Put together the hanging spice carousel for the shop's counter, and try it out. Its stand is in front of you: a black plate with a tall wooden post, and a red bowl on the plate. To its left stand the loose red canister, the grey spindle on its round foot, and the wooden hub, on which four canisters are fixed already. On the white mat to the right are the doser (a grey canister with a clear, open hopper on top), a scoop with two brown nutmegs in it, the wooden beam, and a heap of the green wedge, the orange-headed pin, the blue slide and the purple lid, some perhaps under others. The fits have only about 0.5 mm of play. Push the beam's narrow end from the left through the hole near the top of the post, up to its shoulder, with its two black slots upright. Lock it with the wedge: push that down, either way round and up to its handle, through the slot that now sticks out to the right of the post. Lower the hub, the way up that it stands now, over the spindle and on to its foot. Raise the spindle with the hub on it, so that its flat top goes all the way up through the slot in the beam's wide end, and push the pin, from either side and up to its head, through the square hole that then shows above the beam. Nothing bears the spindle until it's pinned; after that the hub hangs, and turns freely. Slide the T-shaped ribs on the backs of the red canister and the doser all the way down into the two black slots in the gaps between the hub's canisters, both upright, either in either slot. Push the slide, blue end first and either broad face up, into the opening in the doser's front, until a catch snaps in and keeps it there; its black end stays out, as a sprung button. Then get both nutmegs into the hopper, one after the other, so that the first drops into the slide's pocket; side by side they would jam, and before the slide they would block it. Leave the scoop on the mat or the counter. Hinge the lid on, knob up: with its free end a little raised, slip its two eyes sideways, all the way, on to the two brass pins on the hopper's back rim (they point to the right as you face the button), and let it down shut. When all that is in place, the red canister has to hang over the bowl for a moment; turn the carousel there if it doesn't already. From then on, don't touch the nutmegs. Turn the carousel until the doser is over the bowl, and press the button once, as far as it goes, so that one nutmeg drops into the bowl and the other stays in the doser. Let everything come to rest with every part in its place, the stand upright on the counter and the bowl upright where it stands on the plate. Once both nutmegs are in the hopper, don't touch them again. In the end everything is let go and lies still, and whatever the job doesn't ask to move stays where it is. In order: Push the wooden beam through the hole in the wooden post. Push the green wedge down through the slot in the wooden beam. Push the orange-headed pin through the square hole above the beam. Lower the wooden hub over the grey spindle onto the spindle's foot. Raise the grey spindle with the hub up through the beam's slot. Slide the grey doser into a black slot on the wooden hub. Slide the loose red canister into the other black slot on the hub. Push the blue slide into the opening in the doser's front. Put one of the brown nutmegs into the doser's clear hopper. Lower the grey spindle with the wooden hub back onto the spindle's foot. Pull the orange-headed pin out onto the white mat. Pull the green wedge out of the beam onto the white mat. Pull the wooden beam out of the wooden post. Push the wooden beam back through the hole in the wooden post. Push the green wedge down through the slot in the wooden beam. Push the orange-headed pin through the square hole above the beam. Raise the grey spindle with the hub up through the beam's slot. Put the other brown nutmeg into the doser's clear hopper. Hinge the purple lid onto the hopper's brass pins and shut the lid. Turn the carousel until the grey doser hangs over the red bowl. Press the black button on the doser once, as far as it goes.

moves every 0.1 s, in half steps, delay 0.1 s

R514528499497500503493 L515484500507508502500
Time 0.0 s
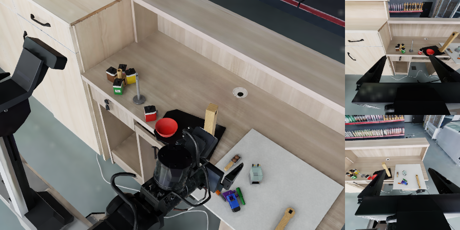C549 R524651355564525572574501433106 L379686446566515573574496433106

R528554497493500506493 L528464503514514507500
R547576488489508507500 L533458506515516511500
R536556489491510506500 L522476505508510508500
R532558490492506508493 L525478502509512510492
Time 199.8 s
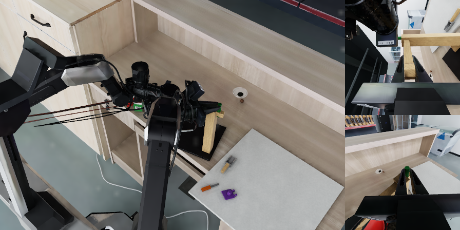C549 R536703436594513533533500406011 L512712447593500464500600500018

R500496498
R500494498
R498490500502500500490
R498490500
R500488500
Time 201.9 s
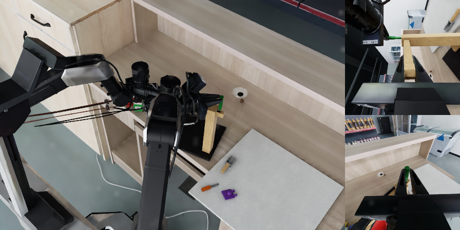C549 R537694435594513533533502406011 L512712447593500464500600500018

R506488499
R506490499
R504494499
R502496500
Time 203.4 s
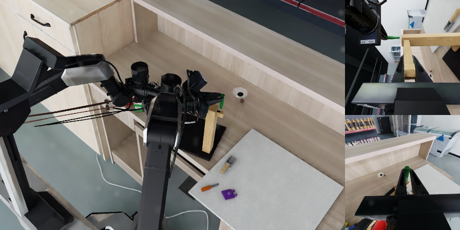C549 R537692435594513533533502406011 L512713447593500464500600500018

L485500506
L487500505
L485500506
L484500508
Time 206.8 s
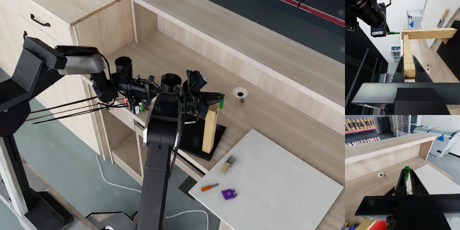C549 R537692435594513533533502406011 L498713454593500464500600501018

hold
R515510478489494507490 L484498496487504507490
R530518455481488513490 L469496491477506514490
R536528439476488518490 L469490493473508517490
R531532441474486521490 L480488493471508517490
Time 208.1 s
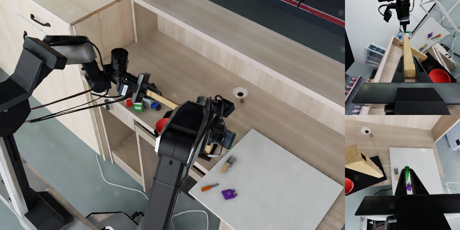C549 R547716412565563542568477430011 L487709449583506445462579451018

R522550449472484519490 L488490493471508517490
R522552449472484521490 L487490491469510518490
R524552449472486521490 L486492493470510520490
R525552451472486521490 L486490493472508519490
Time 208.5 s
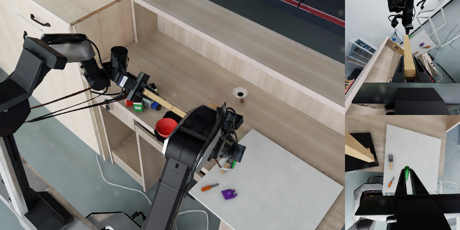C549 R550725402549579536580475445011 L485707447578505438448560439018

R522556449470486522490 L488490495473508517490
R522556449470486520490 L488494493473508517490
R522558449470484522490 L493500496484504510490
R521558451470484522490 L496502499493502504490
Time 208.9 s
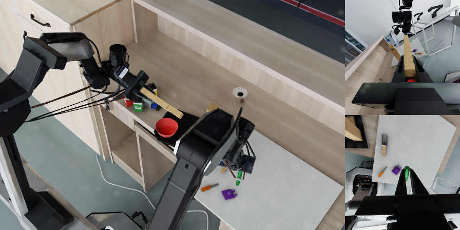C549 R553735393533591524590478461011 L482705446575502434440544433018

R522560449470486522490
R520560450470484522490 L500504500
R518562450470484522490 L500504500
R518562450471486524490 L500504500
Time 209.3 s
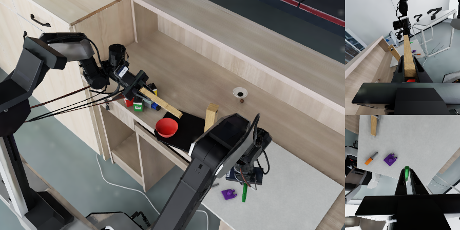C549 R557744384518598509596484477011 L482705446575502434439543433018

R518562450469486524490
R517560452472486519490
R510546467481492513490
R504542474484494510490
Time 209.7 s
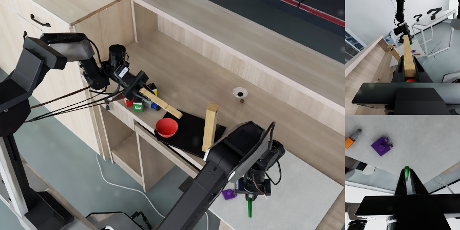C549 R560752377506600495599493488011 L482705446575502434439542433018

R505538480488494509490
R506536482490496509490
R504534483491498506490
R501528487493498504490
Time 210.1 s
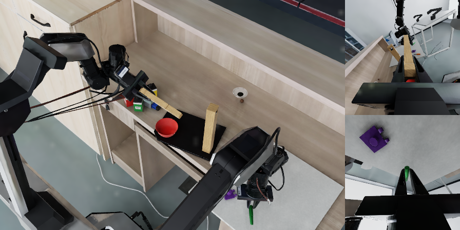C549 R561758373501599488600498492011 L482705446575502434439542433018

R498524492495498503490
R499522494
R499522494
R499516496
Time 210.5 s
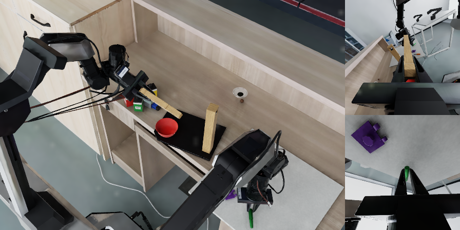C549 R561761372499599486600500493011 L482705446575502434439542433018

R499514496
R499516496
R500512498498500500516
R497510497498500500516
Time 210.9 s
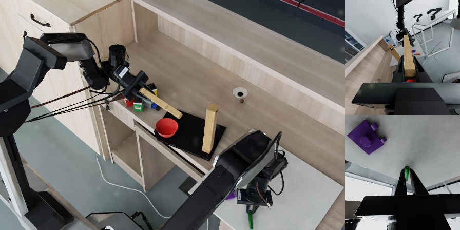C549 R561762372499599486600500493012 L482705446575502434439542433018

R499506496498500500512
R499504496
R499506496
R500506498
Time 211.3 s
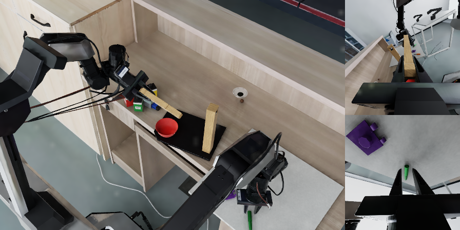C549 R561763372499599485600500493025 L482705446575502434439542433018

R500504498
hold
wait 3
R492458508506496500500
R485418516511494501500
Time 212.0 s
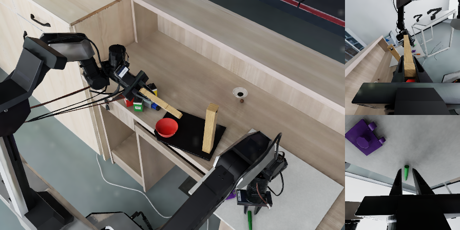C549 R561763372499599485600500494025 L482705446575502434439542433018

R475414531523486502500
R469432543535482501500
R459448541536480505500
R458454537534478506500
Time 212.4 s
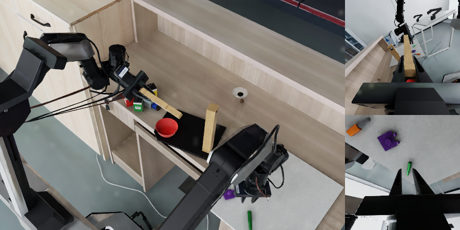C549 R555750378495600504600505505025 L482705446575502434439542433018

R460452539534480504500
R458454537534480504500
R456454538536478505500
R458454537536478505500
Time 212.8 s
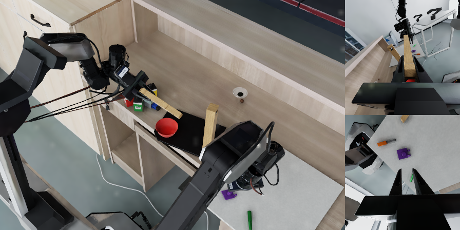C549 R548743386489596527598505521025 L482705446575502434439542433018

R460456537534480506500
R458456537534480506500
R455458536534480506505
R455458534534478506505
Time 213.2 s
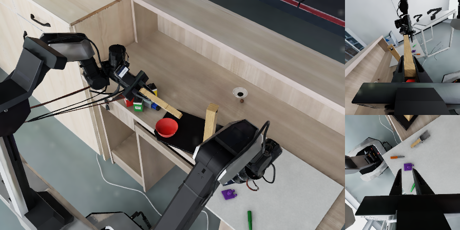C549 R540735393480586547594503535027 L482705446575502434439542433018

R455458536534478506500
R457460535534480504500
R455460536534478504500
R453460534533478506500
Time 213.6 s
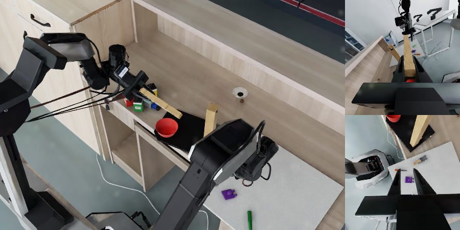C549 R534729399471574561589497546030 L482705446575502434439542433018

R455460534533478506500
R455462534534478506500
R455462534535478508500
R452464533533478508500
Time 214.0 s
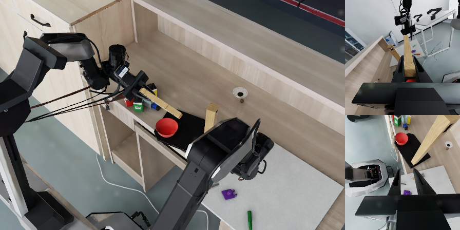C549 R525720407457554573581487558030 L482705446575502434439542433018

R452466533533478506500
R451470533533478506500
R452470533531478509500
R452470533531478509500
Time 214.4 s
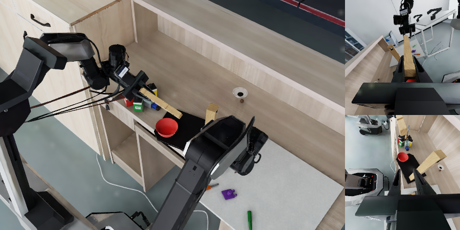C549 R518712414444533576573475564030 L482705446575502434439542433018

R452470533533478508505
R450470531533478506505
R451474529529478507500
R453476526529478507500
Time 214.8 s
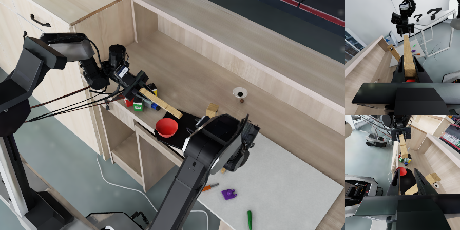C549 R512705420435516574566464566034 L482705446575502434439542433018

R467488516517486504500
R477504506507492502500
R488504501
R491502498
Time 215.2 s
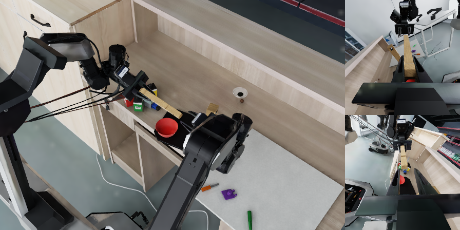C549 R507702423429506570562458566034 L482705446575502434439542433018

R491502498
R491502498
R491502498
R493502498
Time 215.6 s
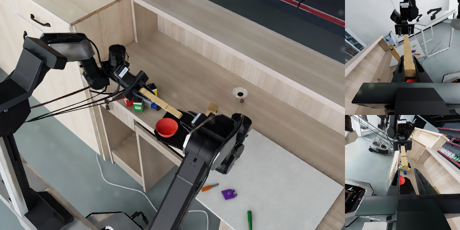C549 R507702423429506570562458567034 L482705446575502434439542433018

R496500499
hold
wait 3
R493502506501500498500
R486502512
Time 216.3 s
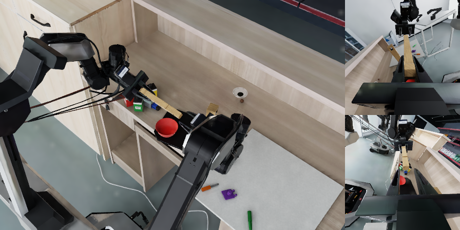C549 R506702423428506569561458567034 L482705446575502434439542433018

R485504514
R487506514501500498500
R492506510
R494502510
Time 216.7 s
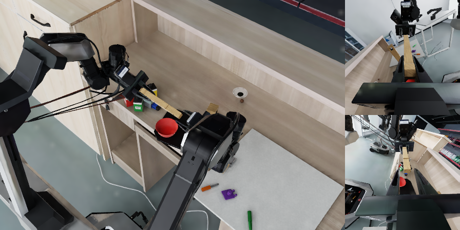C549 R503703425428506569561457567034 L482705446575502434439542433018

R493502512
R493502512
R492502510
R498500507502500500465
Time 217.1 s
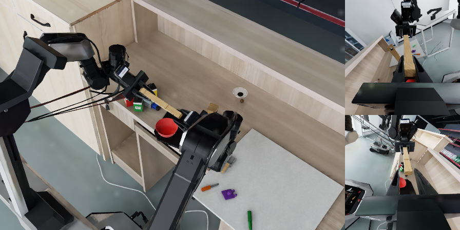C549 R501703426428506569561457567034 L482705446575502434439542433018

R501498506500500500465
R503500503500500500479
R503500503500500500483
R503500503500500500483
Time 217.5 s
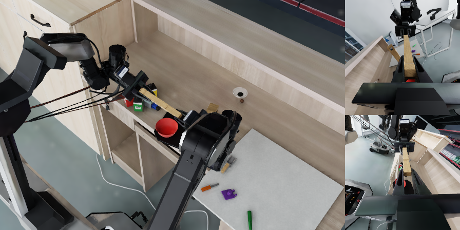C549 R501703427428506569560457567018 L482705446574502433439542433018

R503500503500502498483
hold
hold
hold
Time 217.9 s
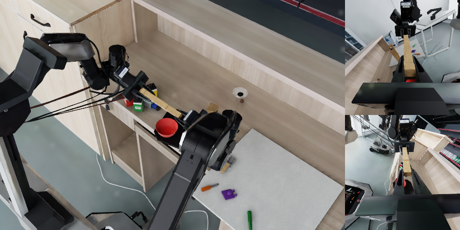C549 R501704427428506569560457567018 L482706446575502433439542433018

hold
L500500500500500500525
L500500500500500500525
L500500500500500500520
hold
